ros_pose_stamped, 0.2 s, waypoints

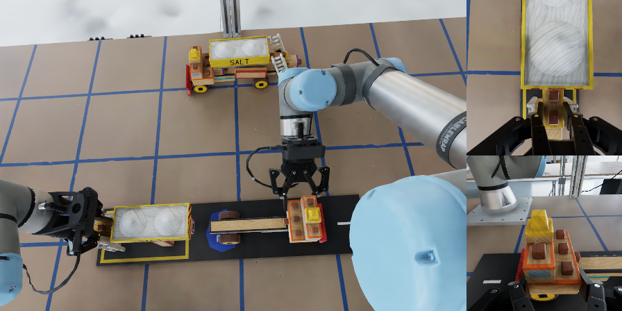R 366 -153 81, -85 -1 -52, -1 100 -1, 65. L 328 305 120, 0 -25 -97, -100 -1 0, 31. Camera 197 -27 807, 40 4 -92, -3 -100 -6
right_pose: {position: {x: 0.3665, y: -0.1531, z: 0.0811}, orientation: {x: 0.003, y: -0.872, z: 0.005, w: 0.489}}
right_gripper: {position: 0.0645}
left_pose: {position: {x: 0.3278, y: 0.3048, z: 0.1205}, orientation: {x: 0.706, y: -0.697, z: 0.090, w: 0.087}}
left_gripper: {position: 0.0314}

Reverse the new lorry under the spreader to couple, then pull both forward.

right_pose: {position: {x: 0.3664, y: -0.1531, z: 0.0809}, orientation: {x: 0.003, y: -0.872, z: 0.006, w: 0.489}}
right_gripper: {position: 0.0241}
left_pose: {position: {x: 0.3278, y: 0.3049, z: 0.1206}, orientation: {x: 0.706, y: -0.697, z: 0.090, w: 0.087}}
left_gripper: {position: 0.0000}
